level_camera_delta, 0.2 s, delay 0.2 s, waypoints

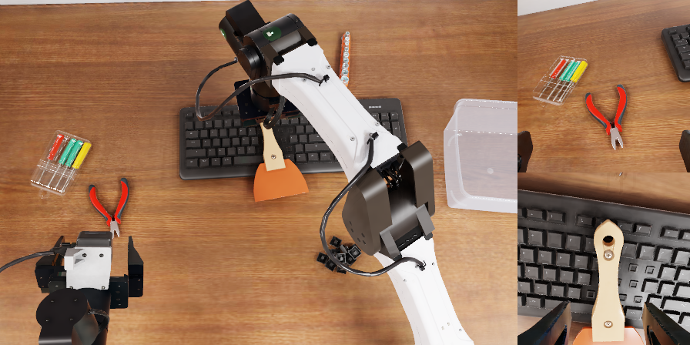R 22 801 416, -1 99 11, 98 -1 19, 47. L -234 762 180, -12 43 90, 98 18 4, 94. Camera 897, 1 93 36, 100 -1 0

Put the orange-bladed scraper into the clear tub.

R503530494500500500499 L500500500
